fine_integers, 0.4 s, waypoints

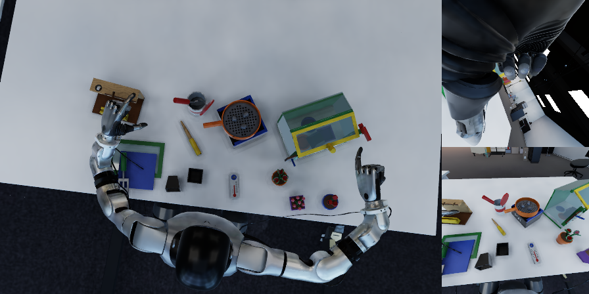R 312 -424 160, 80 -45 -40, -58 -73 -36, 92, tips -23 -40 134, -25 -154 124, 0 -81 80, 14 -82 76, 29 -85 72. L 335 255 152, 61 -78 -18, 57 27 77, 88, tips -18 36 135, -21 148 127, -1 80 80, 14 84 74, 31 84 74. Camera 85 -33 1461, 14 3 -99, 20 -98 0
31154,-42364,16023,23152,-11394,16938,9200,-2297,-4024,13357,-2491,-15409,12434,-11,-8091,8019,1423,-8211,7577,2904,-8465,7237,33451,25504,15215,13784,10789,-8,8800,-1760,3640,13479,-2089,14813,12668,-50,8035,7954,1428,8358,7412,3071,8421,7445

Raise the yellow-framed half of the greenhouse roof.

31695,-35931,12223,25503,-7338,18367,9200,-2297,-4023,13358,-2491,-15409,12434,-11,-8091,8019,1423,-8211,7577,2904,-8465,7237,33468,25455,15240,13660,10772,-48,8800,-1760,3640,13480,-2090,14814,12668,-50,8035,7954,1428,8358,7413,3071,8421,7445
